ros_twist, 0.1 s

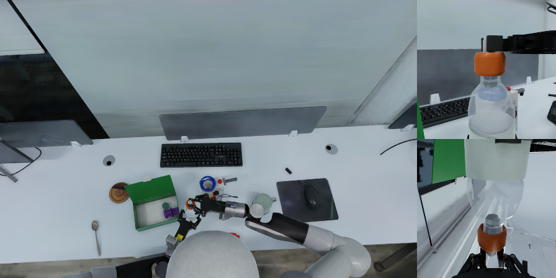R 341 72 248, 19 98 2, -98 19 -1, 16. L 340 80 106, 89 -46 -1, -46 -89 0, 58. Camera 55 -5 1252, 50 0 -87, -4 -100 -2

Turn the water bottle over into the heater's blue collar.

right_twist: {linear: {x: 0.004, y: 0.000, z: -0.054}, angular: {x: -0.04, y: 0.02, z: 0.00}}
right_gripper: {position: 0.000}
left_twist: {linear: {x: 0.000, y: 0.000, z: 0.000}, angular: {x: 0.00, y: 0.00, z: 0.00}}
left_gripper: {position: 0.017}
